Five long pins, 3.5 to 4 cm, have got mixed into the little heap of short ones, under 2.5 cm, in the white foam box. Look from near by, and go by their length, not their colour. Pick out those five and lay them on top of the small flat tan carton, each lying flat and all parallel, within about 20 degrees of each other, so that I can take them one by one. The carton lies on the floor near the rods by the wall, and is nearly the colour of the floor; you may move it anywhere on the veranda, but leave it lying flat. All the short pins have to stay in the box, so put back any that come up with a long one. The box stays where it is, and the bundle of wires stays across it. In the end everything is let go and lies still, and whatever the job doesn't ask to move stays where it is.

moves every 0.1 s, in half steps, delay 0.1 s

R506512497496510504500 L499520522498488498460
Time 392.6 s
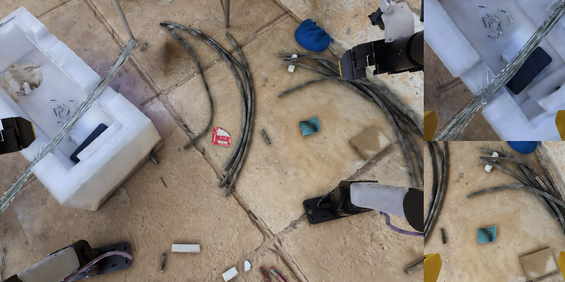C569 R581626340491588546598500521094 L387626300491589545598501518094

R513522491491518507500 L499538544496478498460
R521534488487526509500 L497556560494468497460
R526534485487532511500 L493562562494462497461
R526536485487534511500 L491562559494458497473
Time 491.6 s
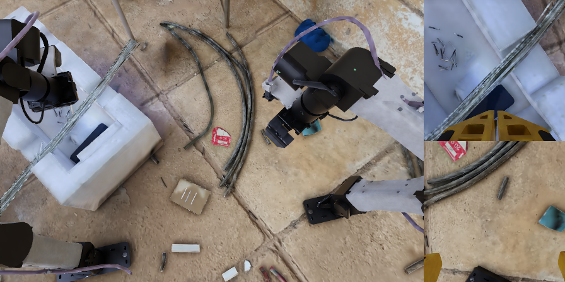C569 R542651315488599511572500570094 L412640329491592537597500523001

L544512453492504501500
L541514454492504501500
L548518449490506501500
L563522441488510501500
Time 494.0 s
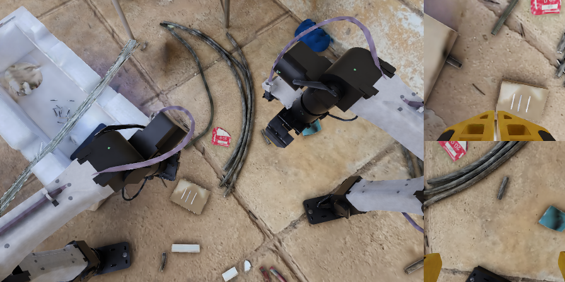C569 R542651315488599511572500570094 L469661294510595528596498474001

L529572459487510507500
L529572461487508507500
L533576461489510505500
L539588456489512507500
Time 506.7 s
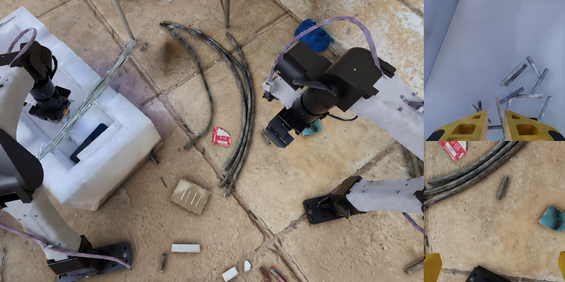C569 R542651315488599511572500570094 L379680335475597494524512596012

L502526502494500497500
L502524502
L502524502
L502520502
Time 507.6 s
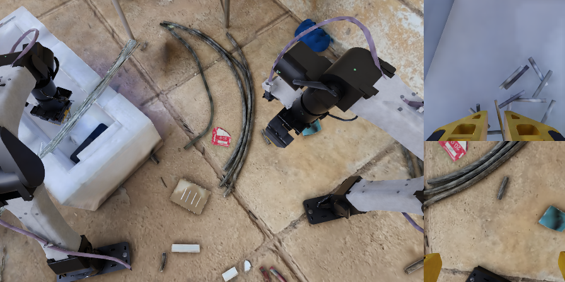C569 R542651315488599511572500570094 L379681335475597493524513596011

L502514498496500498489
L502514496
L503514494
L503514494
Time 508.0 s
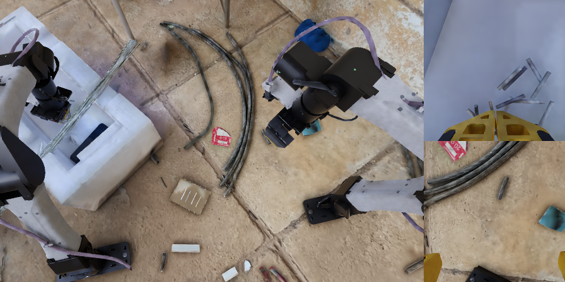C569 R542651315488599511572500570094 L379681336475597493524513596000

L503514494
L503514494
L503514494
L503514494
L503514494
L503514494
L503514494
L503514494
L503514494496500498514
L503514494496500498509
L503514494496500498505
L503514494
L503514494
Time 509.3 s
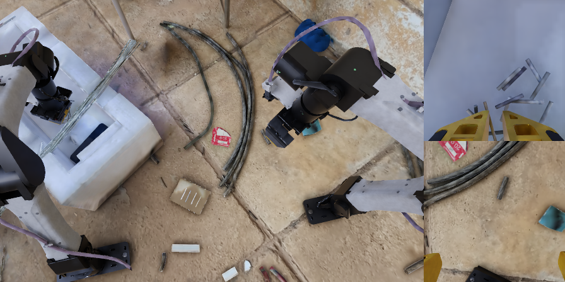C569 R542651315488599511572500570094 L379681336475597493524513596009

L503514494
L503514494
L503514494
L503514494
L503514494
L503514494
L503514494
L503514494
L503514494
L503514494
L502480496506500501500
L502448498514500502500
L502450498514500502500
L502450498512500501500
L496458498509496505500
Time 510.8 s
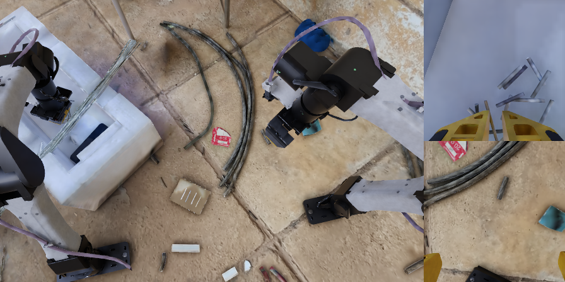C569 R542651315488599511572500570094 L380681336476597493524513596009

L493462495507492507500
L492464497505492509500
L492468497505494509500
L490474503505496509500
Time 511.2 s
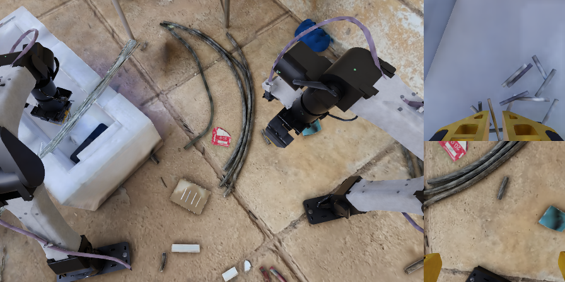C569 R542651315488599511572500570094 L380681335476597492521514597009

L491480505505498507500
L491480505505500507500
L491480505505500507500
L492480503503500506500
L492480503503500506500
L491478505505500507500
L491478505505500507500
L492480503503500506500
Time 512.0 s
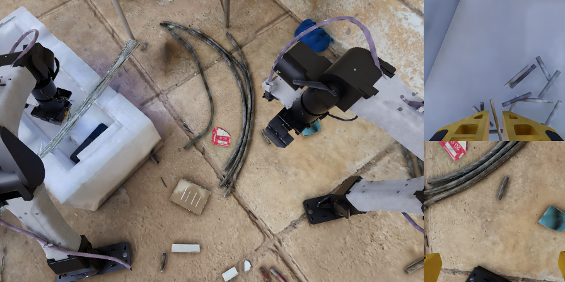C569 R542651315488599511572500570094 L379681334475596491521514597009

L493480505506500505500
L495482506506500505500
L500486502
L500486502
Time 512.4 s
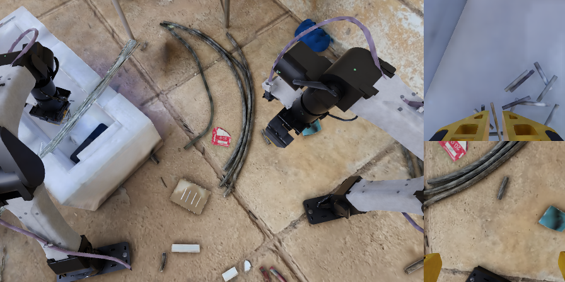C569 R542651315488599511572500570094 L378680335473596491521514597009

L502486502
L502488502
L502488502
L500490500
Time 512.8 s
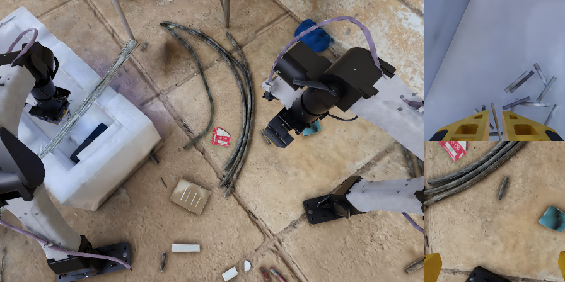C569 R542651315488599511572500570094 L378680335473596492520514597009

L500494500
hold
hold
hold
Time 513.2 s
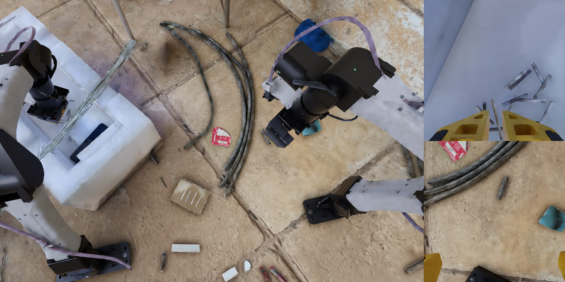C569 R542651315488599511572500570094 L378679335472596493520513597009

L502504498498500498492
L502506498496500498492
L502506500
L502508500
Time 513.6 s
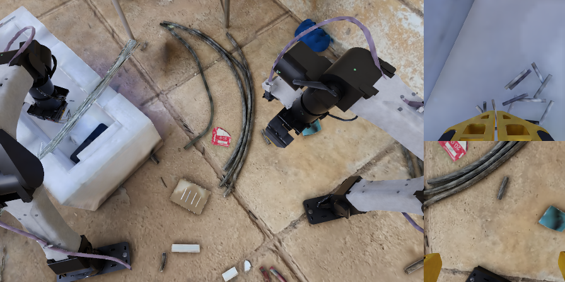C569 R542651315488599511572500570094 L378678335472596493520513597000

L502514498498500498508
L502516498496500498508
L505518494494500497507
L505522494494500497500
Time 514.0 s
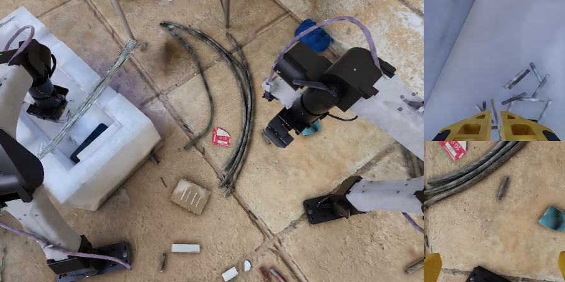C569 R542651315488599511572500570094 L378678335472596493520512597006

L502520496494500497500
L503518494494500497500
L503518494494500497500
L503520494494500497500
L505518494494500497500
L505520494494500497500
L503518494494500497500
L503518494494500497500
L502518496494500497500
L502518496
L502518498
L502512498
L502506498
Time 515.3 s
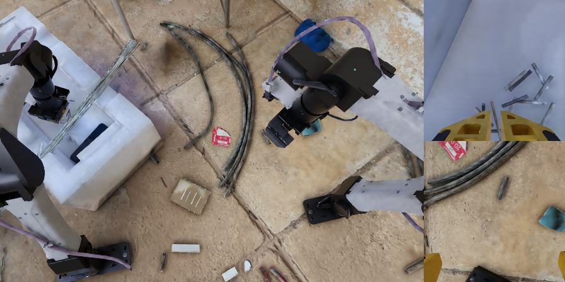C569 R542651315488599511572500570094 L378680335473596492520514597006

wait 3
L500502498
L500502496
L501502494498500500500
L500500496
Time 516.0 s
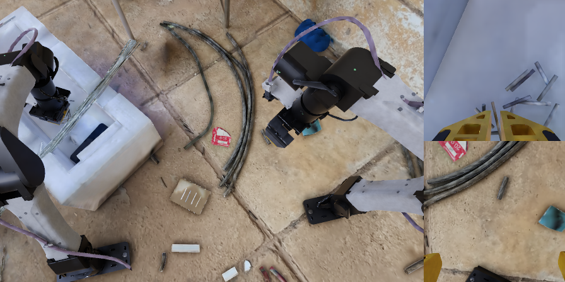C569 R542651315488599511572500570094 L379680334474596491520515597006

L498500498
L500502500498500500500
L500506498
L500508500
L498510502498500500500
